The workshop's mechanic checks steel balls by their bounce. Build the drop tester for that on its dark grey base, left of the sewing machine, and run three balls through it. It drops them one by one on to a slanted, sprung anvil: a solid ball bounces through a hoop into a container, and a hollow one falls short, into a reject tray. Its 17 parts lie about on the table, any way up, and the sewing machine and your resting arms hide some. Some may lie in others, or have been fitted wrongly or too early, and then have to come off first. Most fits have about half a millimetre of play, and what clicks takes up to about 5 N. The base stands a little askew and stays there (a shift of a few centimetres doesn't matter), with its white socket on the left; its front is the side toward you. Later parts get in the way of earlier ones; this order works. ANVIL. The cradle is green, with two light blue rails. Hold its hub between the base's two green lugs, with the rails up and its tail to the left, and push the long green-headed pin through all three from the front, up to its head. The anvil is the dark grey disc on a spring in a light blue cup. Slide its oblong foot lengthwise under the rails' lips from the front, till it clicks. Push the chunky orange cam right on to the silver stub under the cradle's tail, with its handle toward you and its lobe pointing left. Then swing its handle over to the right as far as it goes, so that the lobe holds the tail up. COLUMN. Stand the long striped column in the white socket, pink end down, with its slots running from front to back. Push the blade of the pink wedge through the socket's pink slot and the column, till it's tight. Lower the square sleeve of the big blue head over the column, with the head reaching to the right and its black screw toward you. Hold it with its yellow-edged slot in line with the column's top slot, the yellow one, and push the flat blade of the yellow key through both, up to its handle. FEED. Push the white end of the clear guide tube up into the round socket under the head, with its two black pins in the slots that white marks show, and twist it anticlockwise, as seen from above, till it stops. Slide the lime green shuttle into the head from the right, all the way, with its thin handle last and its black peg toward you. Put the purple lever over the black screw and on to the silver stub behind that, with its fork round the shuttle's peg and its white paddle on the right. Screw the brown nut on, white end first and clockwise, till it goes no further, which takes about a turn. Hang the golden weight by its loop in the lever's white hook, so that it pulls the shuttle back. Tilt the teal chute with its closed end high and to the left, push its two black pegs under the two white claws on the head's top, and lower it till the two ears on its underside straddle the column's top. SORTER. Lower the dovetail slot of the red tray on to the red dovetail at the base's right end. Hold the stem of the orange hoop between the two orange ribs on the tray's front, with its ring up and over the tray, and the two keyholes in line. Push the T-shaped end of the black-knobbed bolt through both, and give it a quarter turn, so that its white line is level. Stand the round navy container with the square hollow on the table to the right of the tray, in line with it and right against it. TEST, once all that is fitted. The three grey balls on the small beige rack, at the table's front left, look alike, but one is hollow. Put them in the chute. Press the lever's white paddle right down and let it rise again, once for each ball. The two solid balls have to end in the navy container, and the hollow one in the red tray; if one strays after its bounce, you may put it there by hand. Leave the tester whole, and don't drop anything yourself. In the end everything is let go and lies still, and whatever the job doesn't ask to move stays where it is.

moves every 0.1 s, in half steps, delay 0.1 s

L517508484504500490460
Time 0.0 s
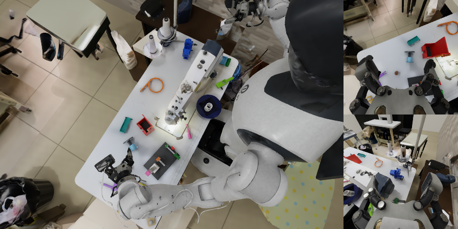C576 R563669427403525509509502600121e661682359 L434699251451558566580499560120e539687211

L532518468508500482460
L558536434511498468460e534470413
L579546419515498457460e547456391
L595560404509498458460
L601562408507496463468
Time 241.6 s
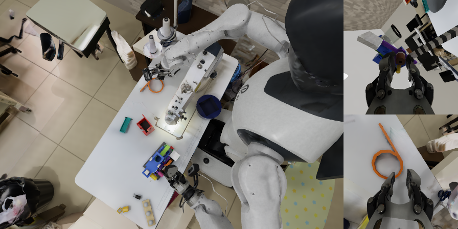C576 R473739374454589502468481593031e569645389 L490694235428506569460578451025e554620164

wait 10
L500500500487500512490
L500500500474500521490
L499498498471500525490
L499498498472500526490
L499498498472500526490
L497498499472498526490
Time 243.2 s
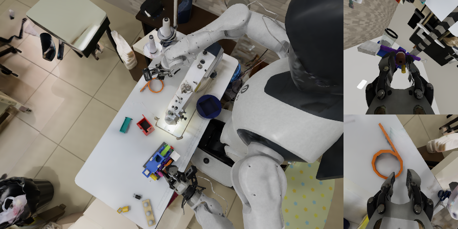C576 R473739374454589502468481593031e569645389 L490694235426507567447556436025e557620164

L498498501472498526490
L500498500471500525490
L500500500471500525490
L500500500470500527490
L498500501472500526490
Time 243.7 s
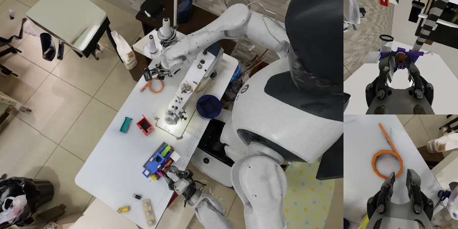C576 R473739374454589502468481593031e569645389 L490694235425508565438526426025e560621163

L498500501471500525490
L499502503471500525490
L499502503471500525490
L498502501471500525490
L500502500471500525490
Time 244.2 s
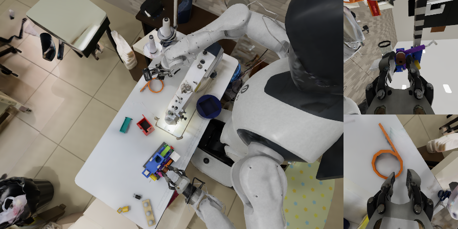C576 R473739374454589502468481593031e569645389 L490694236423507563437486424025e561622163

L500502500471500525490
L501502502471500525490
L501502502469500525490
L501502502471500525490
L499502503471500525490
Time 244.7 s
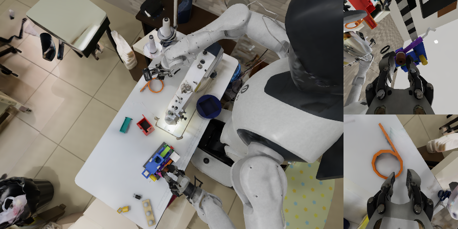C576 R473739374454589502468481593031e569645389 L490694236421505561445451432025e560622163

L500504504471500525490
L497504503471502525490
L499506503471502525490e513512499
L499506503469500525490e523514499
L497502493471496525490
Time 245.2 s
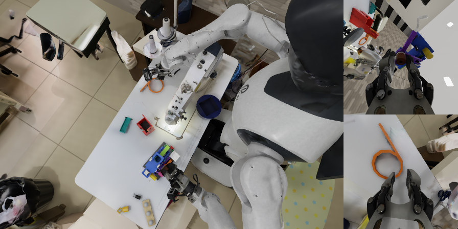C576 R473739374454589502468481593031e569645389 L490694237420502560460423450025e558624164

L497498493470498523490
L500498494469500525490e551512503
L496498495469498525490e562522505
L488500496472498526490
L486502497477498522490
